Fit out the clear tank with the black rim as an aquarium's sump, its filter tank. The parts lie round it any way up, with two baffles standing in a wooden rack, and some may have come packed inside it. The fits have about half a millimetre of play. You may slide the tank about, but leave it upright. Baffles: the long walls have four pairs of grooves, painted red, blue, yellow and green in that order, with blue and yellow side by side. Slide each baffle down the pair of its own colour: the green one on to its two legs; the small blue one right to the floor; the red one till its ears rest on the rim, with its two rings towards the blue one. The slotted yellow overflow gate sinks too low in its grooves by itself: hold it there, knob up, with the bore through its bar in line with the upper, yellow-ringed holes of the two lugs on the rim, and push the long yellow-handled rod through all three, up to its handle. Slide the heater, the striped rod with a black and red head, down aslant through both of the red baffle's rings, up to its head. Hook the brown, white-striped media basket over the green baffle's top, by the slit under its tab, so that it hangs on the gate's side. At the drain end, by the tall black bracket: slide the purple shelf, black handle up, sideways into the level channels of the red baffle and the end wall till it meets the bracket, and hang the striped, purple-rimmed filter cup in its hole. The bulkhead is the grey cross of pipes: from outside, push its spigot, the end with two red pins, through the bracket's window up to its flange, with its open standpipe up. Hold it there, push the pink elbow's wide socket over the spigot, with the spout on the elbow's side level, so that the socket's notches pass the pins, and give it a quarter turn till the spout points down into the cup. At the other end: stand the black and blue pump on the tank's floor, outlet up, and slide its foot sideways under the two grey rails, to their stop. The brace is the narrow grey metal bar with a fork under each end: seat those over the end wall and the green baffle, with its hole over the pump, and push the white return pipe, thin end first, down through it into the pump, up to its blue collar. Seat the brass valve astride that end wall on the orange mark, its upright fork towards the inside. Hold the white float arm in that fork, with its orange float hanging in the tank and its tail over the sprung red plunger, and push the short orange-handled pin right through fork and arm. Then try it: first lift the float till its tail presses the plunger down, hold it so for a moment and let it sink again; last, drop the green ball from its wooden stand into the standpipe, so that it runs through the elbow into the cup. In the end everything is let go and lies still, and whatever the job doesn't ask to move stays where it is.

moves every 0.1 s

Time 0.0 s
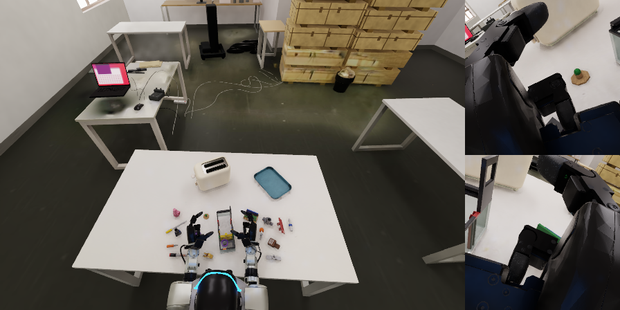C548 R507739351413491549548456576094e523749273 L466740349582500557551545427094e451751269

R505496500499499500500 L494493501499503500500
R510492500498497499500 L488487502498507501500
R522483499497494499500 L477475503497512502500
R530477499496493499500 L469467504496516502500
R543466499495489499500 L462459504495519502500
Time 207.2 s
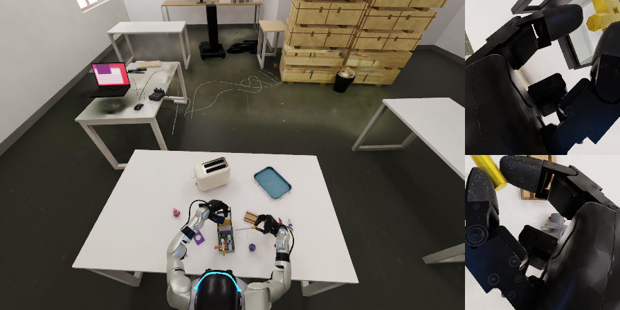C548 R533751347415550485487508599011e553733286 L488745357538586468438498422021e439722311

R506493504503502500492 L498494505
R506493504502502500492 L499497502
R504495503
R503498501
R502500500
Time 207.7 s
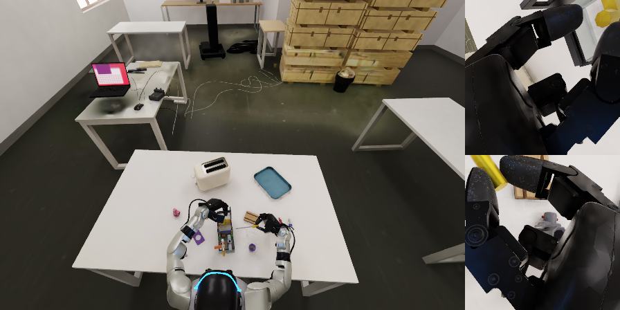C548 R534750348415551487488505599011e553733286 L488744358539587469438500421021e439721311

hold
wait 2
L500506499
L501510498
L502512498
L502511499
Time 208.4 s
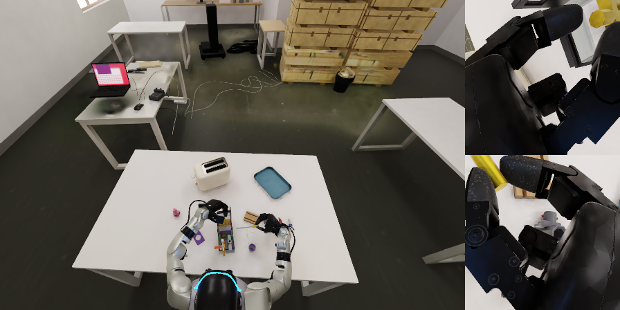C548 R534750348415551487488506599011e553733286 L488746358539587469438500421021e438722311

L503511498
L503510498
L503510498
L503509499
L502507499
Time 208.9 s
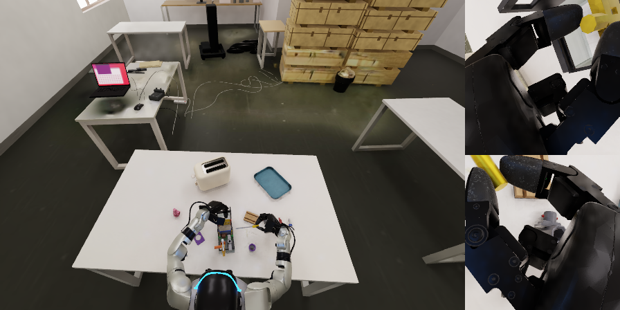C548 R534750348415551487488506599011e553733286 L488749358539587469438500421021e439724310

L502505499
L502503499500500500476
L502503499500500500476
L502503499500500500485
L502502498500500500492
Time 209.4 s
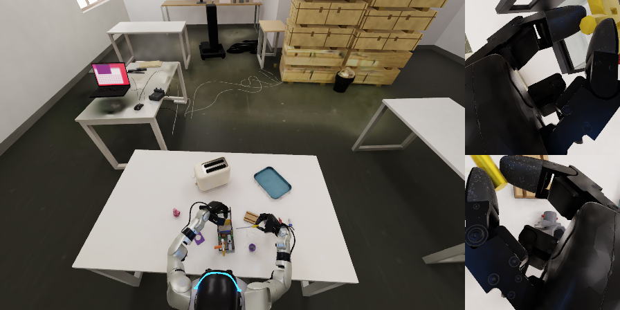C548 R534750348415551487488506599011e553733286 L489750358539587469439500421011e439724310

L501502498500500500492
L501502499499500500492
L501502499
L501502499
L501502498
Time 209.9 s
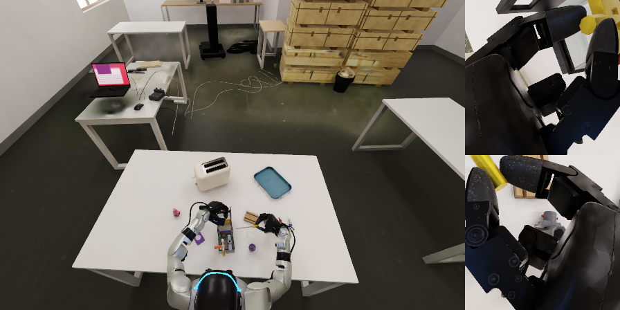C548 R534750348415551487488506599011e553733286 L489750358540587470439500421011e439724310

L501502498
L501502498
L501502498
L501502498
L501502499
L501502499
L500502499
L500502499
L500502499
L501502499
L501502499
L500502499
L500499499
L500496499
L500494500
L500491500
L500485501
L500478501
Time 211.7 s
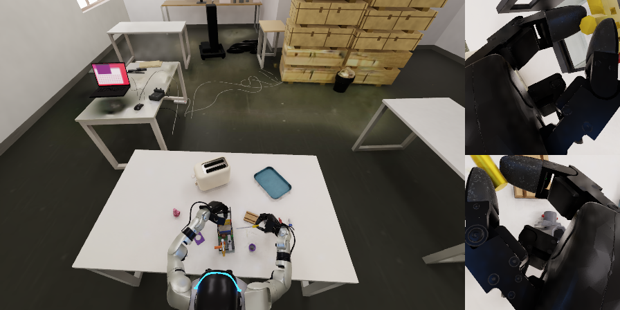C548 R534750348415551487488506599011e553733286 L488749357538587468440497420011e439723310

L501473501
L501470502503500498492
L501469502503500498492
L501468502503500498492
L501467503503501498492
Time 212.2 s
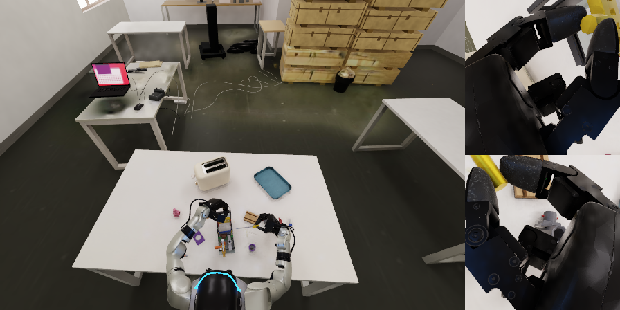C548 R534750348415551487488506599011e553733286 L489740357538587468439497421011e438720312

L500469503503500498492
L499478504
L498486503
L498491503
L498491503
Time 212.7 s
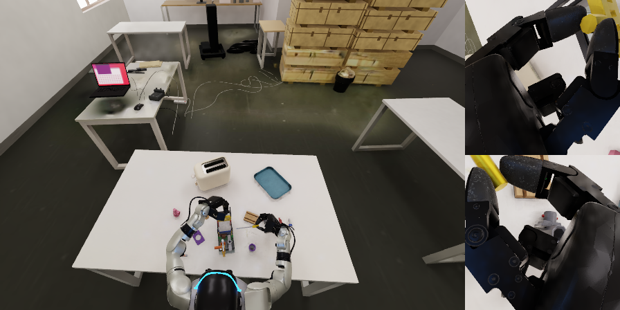C548 R534750348415551487488506599011e553733286 L489735357539586468438498421011e438718313

L497492503
L497492503
L499494502
L500496502
L500497501
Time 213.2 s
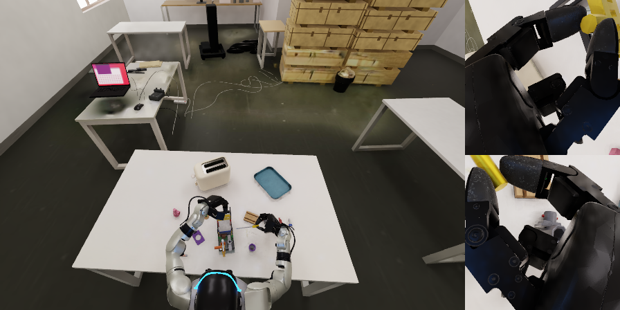C548 R534750348415551487488506599011e553733286 L489733358539587469439500421011e438717313

L500498501
hold
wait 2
L501483485499500499492
L503466468498500498492
L504473466497500498492
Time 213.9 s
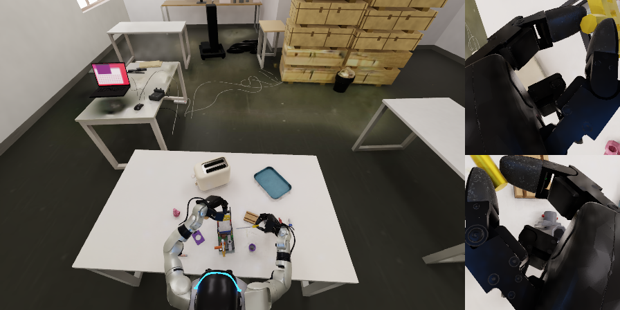C548 R534750348415551487488506599011e553733286 L489726352541586470439501420011e436716312

L505490474497501498492
L502502484497500499492
L500505488497500499492
L500505490
L499506490
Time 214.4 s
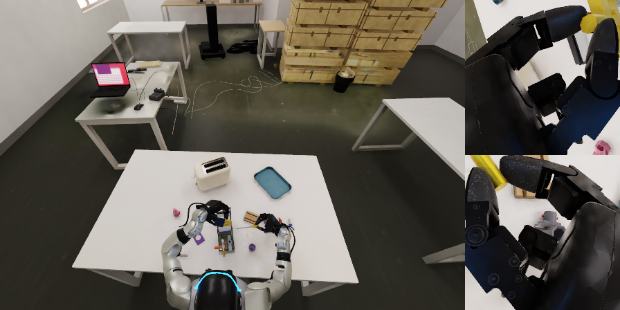C548 R534750348415551487488506599011e553733286 L490724346543584468438501421011e434716311

L499506491
L499505492
L499504496
L498505498
L498505499
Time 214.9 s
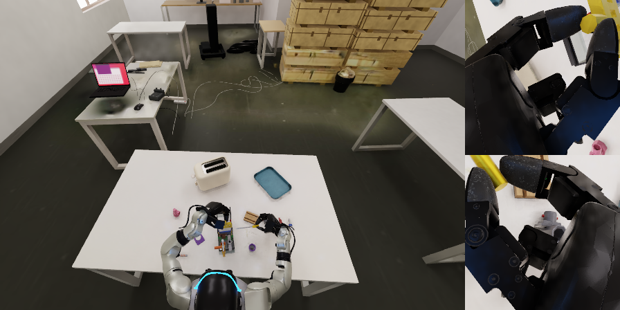C548 R534750348415551487488506599011e553733286 L491724344543584468438501421011e433717310

L498505499
L498505500
L498505500
L499503500
L499502500
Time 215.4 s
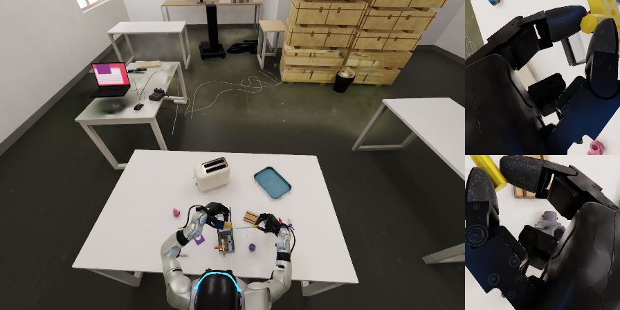C548 R534750348415551487488506599011e553733286 L490725343543584467439500421011e433717310

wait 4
L500501499499499500492
L499501499
L500504498
L500506499
L500506500
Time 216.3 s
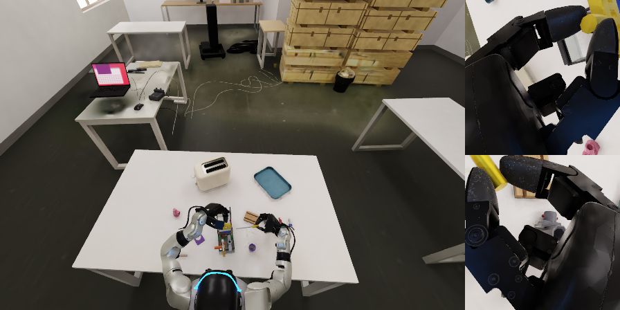C548 R534750348415551487488506599011e553733286 L490727343543583466440499420011e433718310

L501506500
L501506500
L501504500
L501502500
hold
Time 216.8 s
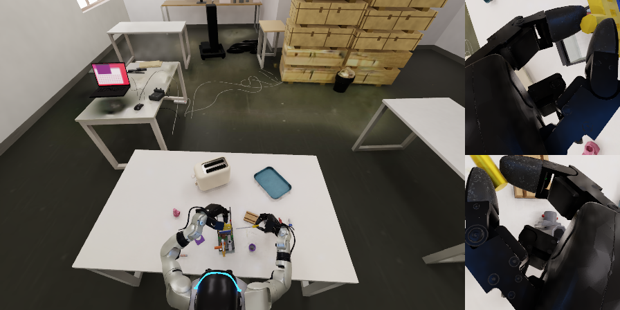C548 R534750348415551487488506599011e553733286 L490729343543584466439499420011e432719309

hold
L501507500
L501511500
L501510500
L501508500
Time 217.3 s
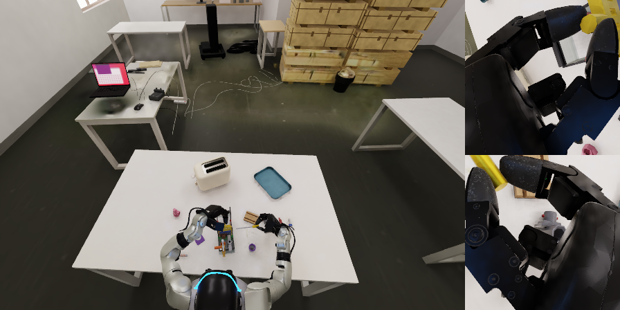C548 R534750348415551487488506599011e553733286 L490732343543584466440499420011e432721308

L501508500
L501509500
L501508500
L501507500
L502508500
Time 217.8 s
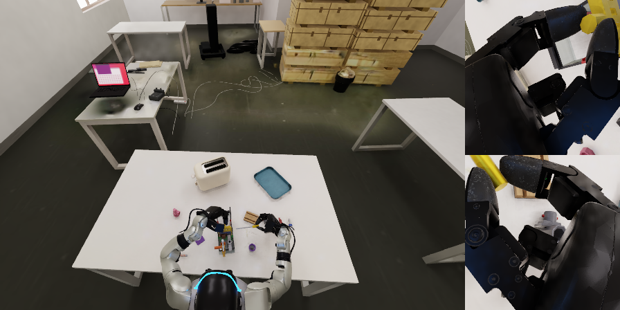C548 R534750348415551487488506599011e553733286 L490735343543584466440499420011e432723307

L502505500
L501503499
hold
hold
hold
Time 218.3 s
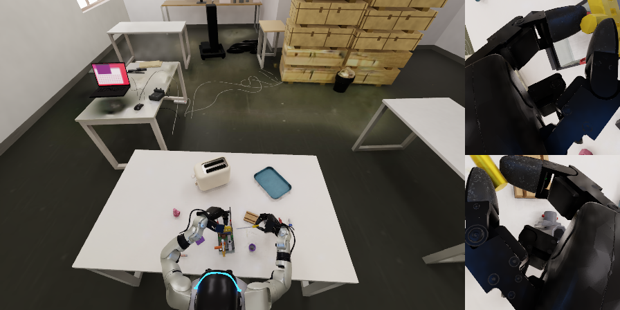C548 R534750348415551487488506599011e553733286 L490737343543584466440499420011e432723307

hold
hold
R497500499 L501503500501500501492
R494500499500500502492 L501507500
R494499499 L500507500
R493499499 L501507500
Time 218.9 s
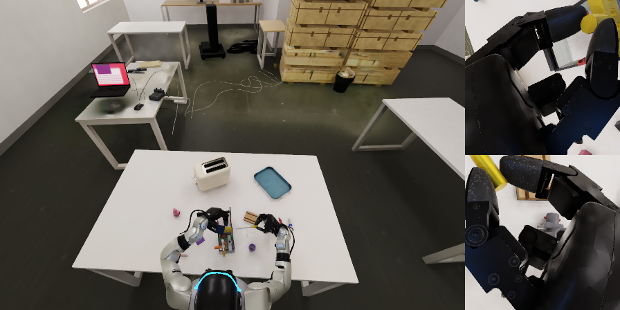C548 R533750348414550487489506599011e553733286 L490738343543584467440499420011e432724306

R493499499500499502492 L501507500
R492499499 L501507500
R494499499 L500508501
R496499500 L500508501500500501492
R497500500 L500508501
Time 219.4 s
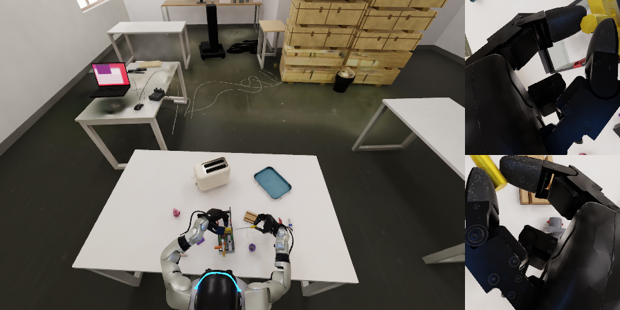C548 R532749347414549486488506599011e553734285 L490741343542584467439499420011e432725306

R498500500 L500505501
R498500500 L500503501
R498500500
hold
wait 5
R497500500500500501492
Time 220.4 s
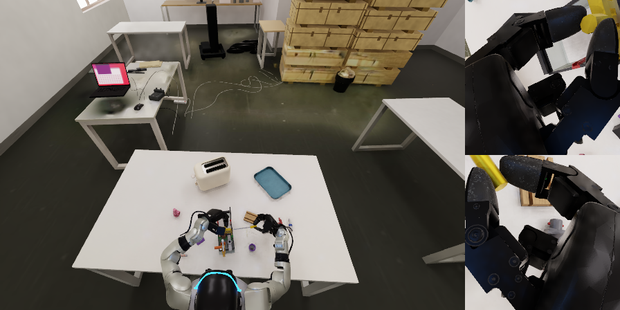C548 R531749347414548486488506599011e552734285 L490743343542585467439499421011e432726306

R494500500
R492500500
R492500499
R492499499
R492499498
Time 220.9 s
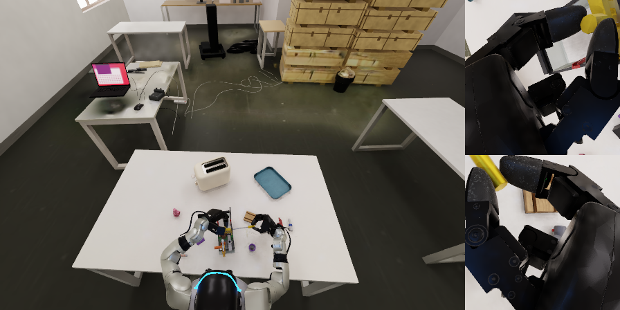C548 R528749347413547487488506599011e552735285 L490743343542585467439499420011e432726306

R492500498
R492501498
R491500499
R491500499
R494501499
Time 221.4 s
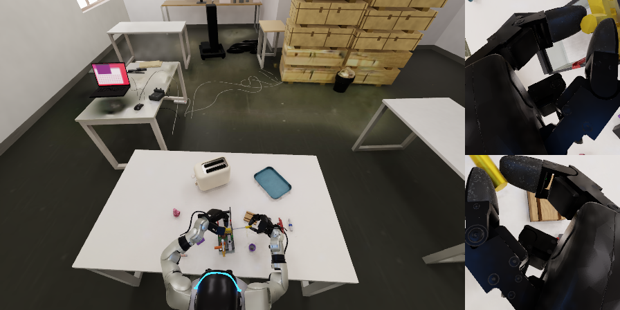C548 R525749347413547487488505599011e551736285 L490743343542585467439499420011e432726306

R498501499
hold
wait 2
R497501499500500501492
R494501499
R491501498
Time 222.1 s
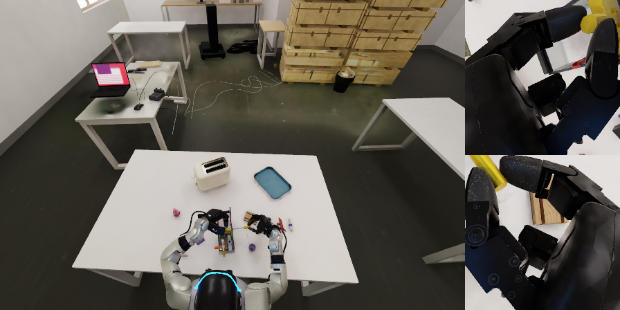C548 R523749347412546487488505599011e550737284 L490743343542585467439499420011e432726306

R491500499
R490500498
R490500498
R489500498
R489500499
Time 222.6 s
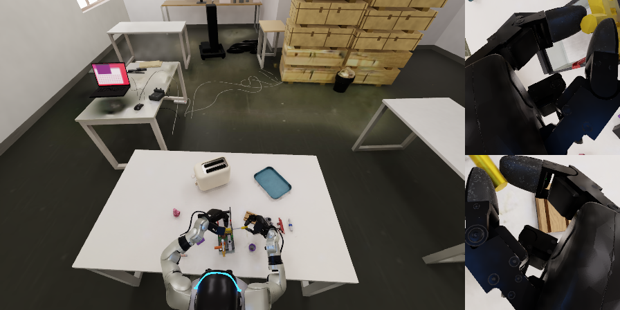C548 R519749346412546487488505599011e549738284 L490743343542585467440499420011e432726306

R489500499
R490500499
R492500499
R493500499
R492500499
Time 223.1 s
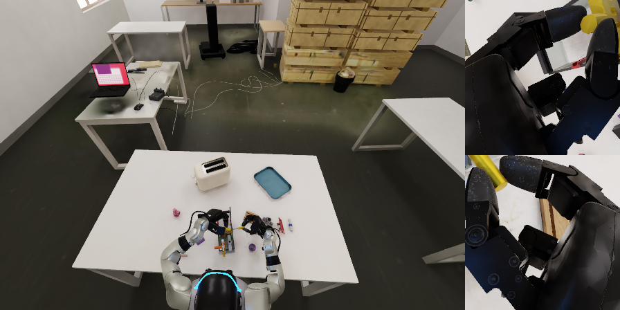C548 R515749346412546487488506599011e548739284 L490743343542585467440499420011e432726306

R493500499
R495500499
R497500499
R498500499
hold
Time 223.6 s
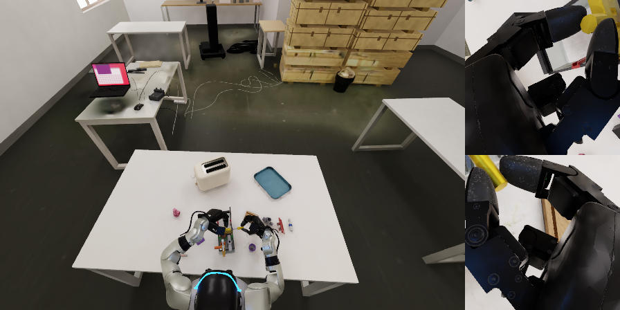C548 R514749345412546487488505599011e547739284 L490743343542585467440499420011e432726306

hold
R495500499
R493499499
R491499499
R490499499
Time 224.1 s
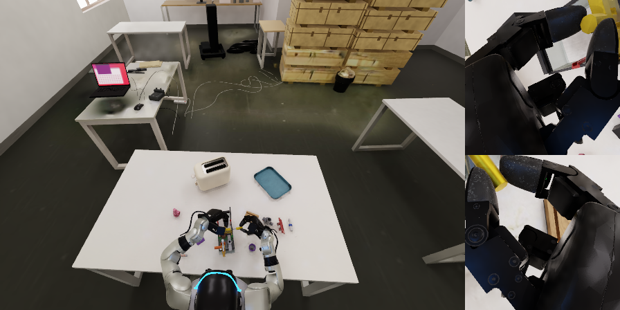C548 R512749345412546487488506599011e546740284 L490743343542585467440499420011e432726306

R490499498
R490499499
R493499499
R493499499
R492499499
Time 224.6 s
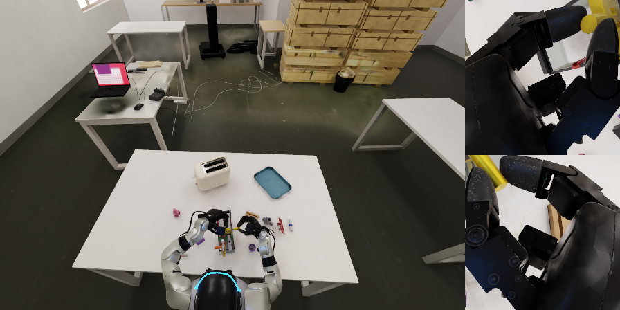C548 R509750345413547487489506599011e545740284 L490743343542585467440499420011e432726306

R492499499
R494499499
R497499500
R498499500
R498499500
R498498500
R498499500
R498499500
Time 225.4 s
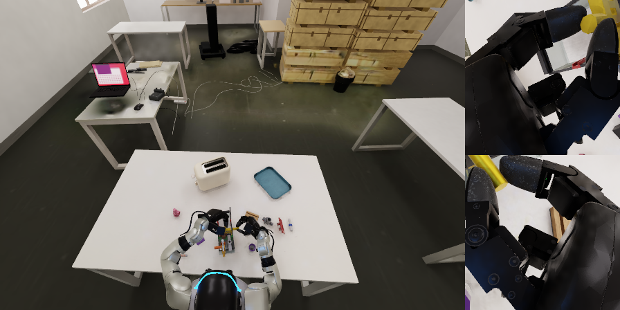C548 R508750345413547487489506599011e545741284 L490743343542585467440499420011e432726306

R498499500
hold
hold
R499499500500500501514 L501500500500500500521
L501500500500500500521
R498499500 L501500500500500500515
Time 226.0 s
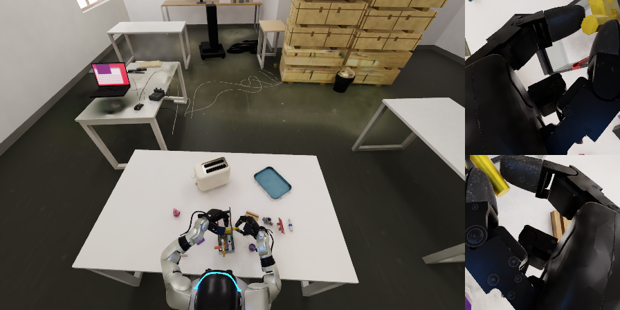C548 R507749345412546486487505599013e544741284 L490743343542585467440499420017e432726306

R501501500500501500496 L500500500500500500511
R502502500500502500512 L500500500500500500509
R502502500499502499514 L500500500500500500507
R502501500499501499511 L500500500500500500506
R502502500499501499508 L500500500500500500506
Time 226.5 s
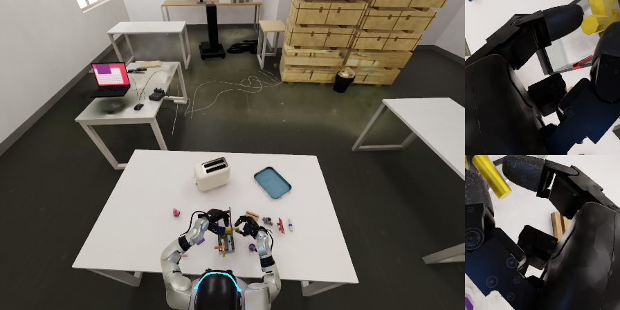C548 R506749344412546487488505599019e544741284 L490743343542585467440499420021e432726306

R502502500500501500507 L500500500500500500506
R501501500500501500506 L500500500500500500505
R501501500500501500505 L500500500500500500505
L500500500500500500505
L500500500500500500505
R507490502 L493491505500500500505
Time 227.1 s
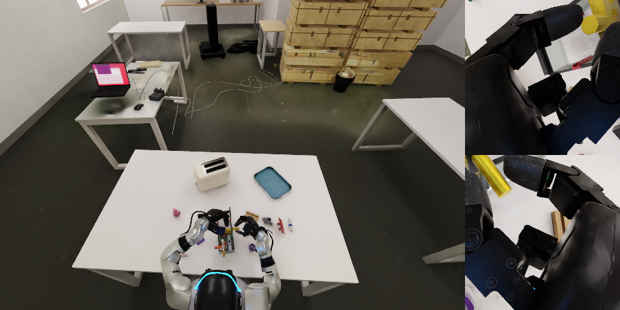C548 R507749344412546487488505599022e544741284 L490742343542585467440499420022e432725306

R512479503 L486483510500500500505
R523482503503510499500 L487473509500500500505
R530489502505519497500 L492468505499500499505
R541498502508530494500 L496471501499499499505
R548502503509537492500 L497478500498499499505
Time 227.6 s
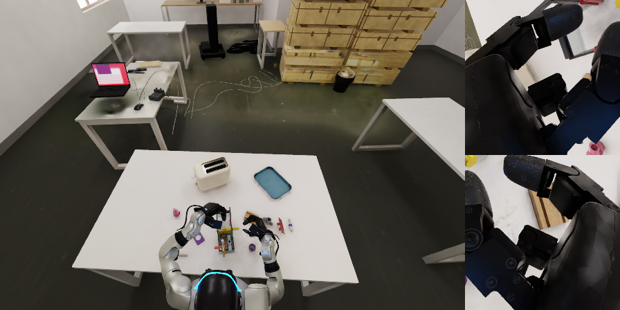C548 R519745345414550511513500599022e546741279 L487731346541585469440500420022e431719308

R552503503510541491500 L498488499498499499505
R554503504511542490500 L498495499499500500505
R556504504510543489500 L498499500499499500505
R556505503510543489500 L498499500499500500505
R556506501509543489500 L498499500499500500505
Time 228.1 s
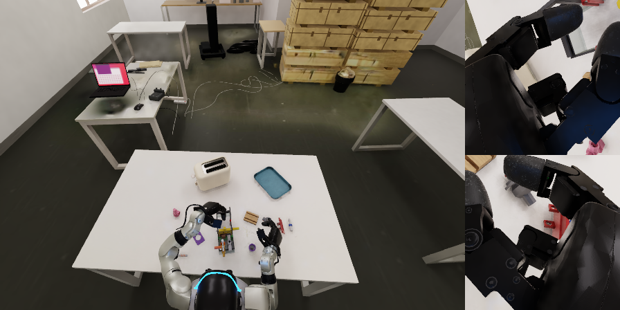C548 R541747346447554565568482571022e539746270 L486729346542585468440499420022e431718309

R556508500509543489500 L499499500499500500505
R553509500508540489500 L499499501500499500505
R547510500506536491500 L499500501500499500505
R536506501505528492500 L499500500500500500505
R528506500503522493500 L499500500500500500505
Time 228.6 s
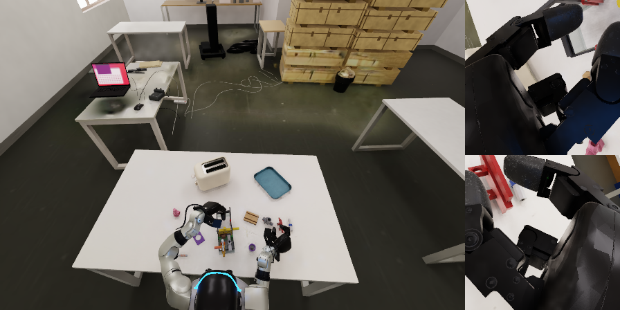C548 R562750345497549587592466522022e530749273 L486729346542585467440499420022e431718309

R517505500502514495500 L500500500500500500505
R511504501502510496500 L500501500500500500505
R506503502501507497500 L500501500500500500505
R504502502501505497500 L500500500500500500505
R501501502500502498500 L500501500500500500505
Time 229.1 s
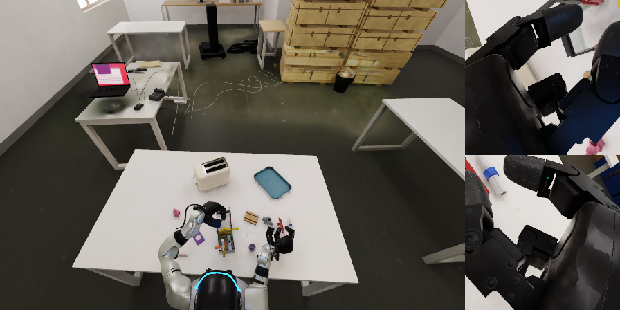C548 R568752345513546588592462506022e528749276 L486729346542585467440499420022e431718309

R498500502 L500501500500500500505
R496500503 L500500500500500500505
R495500503 L500501500500500500505
R495500503 L500501500500500500505
R495500503 L500500500500500500505
R496500503 L500500500500500500505
R497500502 L500500500500500500505
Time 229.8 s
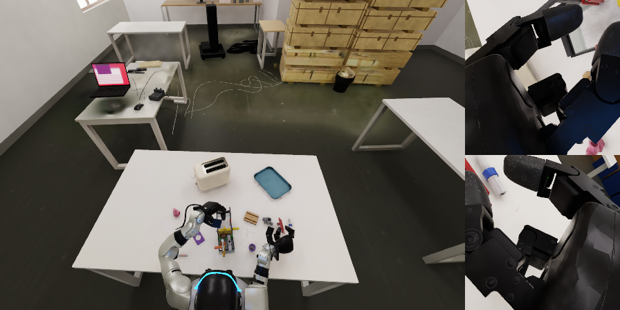C548 R568752345513546588592461506022e528749276 L486729346542585468440499420022e431718309

R498500501 L500500500500500500505
L500500500500500500505
L500500500500500500505
L500500500500500500505
L500500500500500500505
R499504503 L500500500500500500505
R499507506 L500500500500500500505
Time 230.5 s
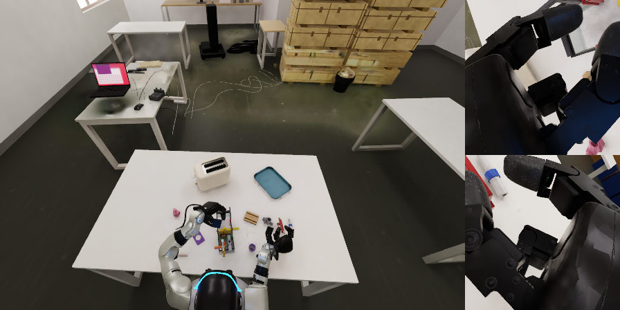C548 R567752346513546588592461507022e528749276 L486729346542585468440499420022e431718309

R499509507 L500500500500500500505
R499508506500501500500 L500500500500500500505
R500507505 L500500500500500500505
R500507505 L500500500500500500505
R501508505 L500500500500500500505
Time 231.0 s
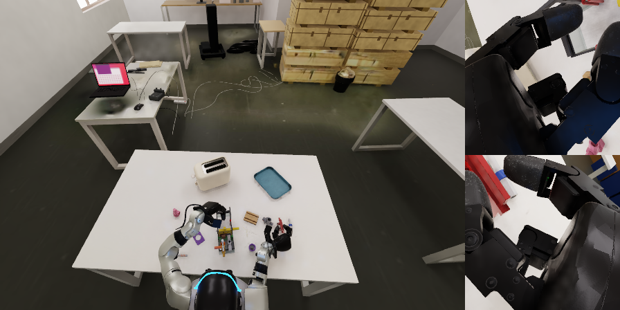C548 R567755348514546587591460506022e527748278 L486729346542585468440499420022e431718309

R501506504 L500500500500500500505
R501504502 L500500500500500500505
L500500500500500500505
R501499500500500500476 L500500500500500500505
R501499500500500500476 L500500500500500500505
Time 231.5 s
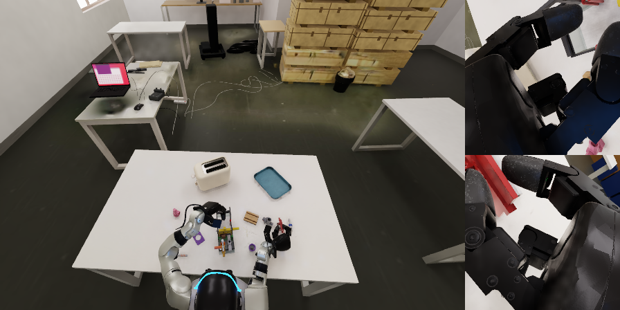C548 R567757349514547587592460507011e527748279 L486729346542585468440499420022e431718309

R501499500500500500486 L500500500500500500505
L500500500500500500505
L500500500500500500505
L500500500500500500505
L500500500500500500505
L500500500500500500505
L500500500500500500505
L500500500500500500505
L500500500500500500505
L500500500500500500505
L499499499501498496500
L497499498502497493500
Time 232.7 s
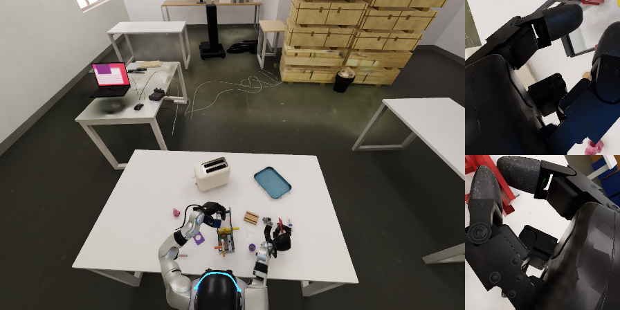C548 R567757349514547587592460507005e528748279 L486729346544584468441501419022e430719308

L496497495503494488500
L495494495505493485500
L494492493507491480500
L493491492508490478500
L493489492509489476500
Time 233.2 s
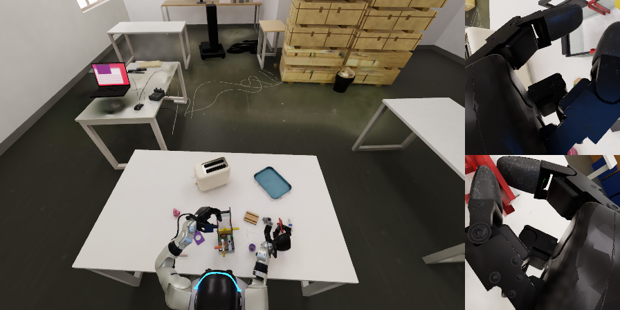C548 R567757349514547587592460507005e528748279 L482729344568571481456519412022e426729298

L494488492509489476500
L495488492509490478500
L495489492509491479500
L496490493508492482500
L497491493507494484500
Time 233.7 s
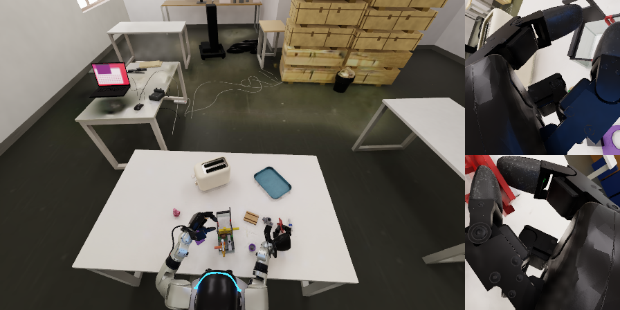C548 R567757349514547587592460507005e528748279 L478726341588547501480538410022e427739286

L499493493506495487496
L500495493505497489500
L501496494504498491500
L501497494503499493500
R500496500 L503498495501500495500
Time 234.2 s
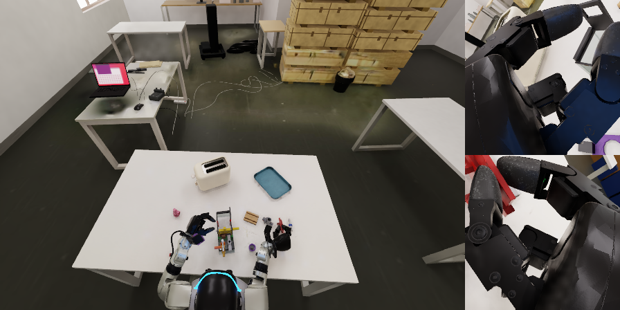C548 R567757349514547587592460506005e528748279 L477725340593534510493545411022e430743280

R500493500 L504499495
R498488499500498500499 L504499495
R495486498500495500499 L504500496
R492484496500491500499 L504500496
R490485495500488500499 L504501496
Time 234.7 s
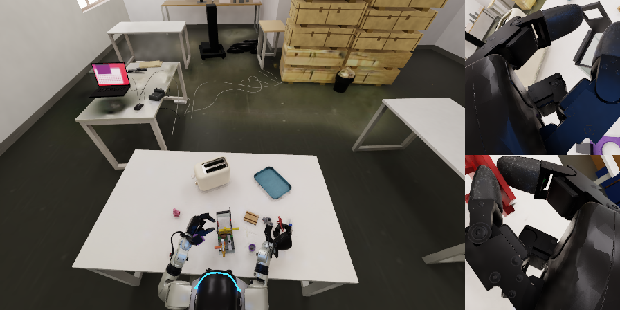C548 R565751349507545589591461513005e529748277 L477724340594533509493545411022e430743279

R487484494500485500499 L503501497
R484483495500483500499 L502501498
R481485494500483501499
R479486494501483501499
R471486493501480501499
